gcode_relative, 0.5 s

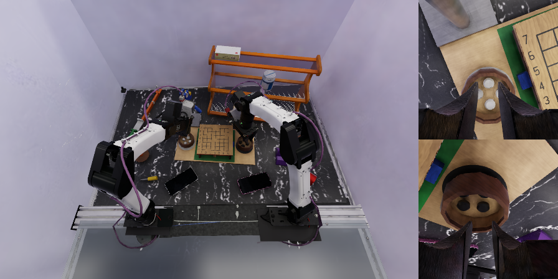R 340 -140 61, 2 1 -100, 55 -84 0, 23. L 389 153 87, 61 -29 -73, -42 -91 1, 22. Camera -117 18 845, 51 3 -86, 0 -100 -4

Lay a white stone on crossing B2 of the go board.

T1 G91 G1 X-5.2 Y-2.1 Z-18.9 A-0.5 B0.5 C0.4 S22.7
T2 G91 G1 X-2.7 Y0.7 Z-23.2 A0.1 B0.9 C-0.2 S22.1
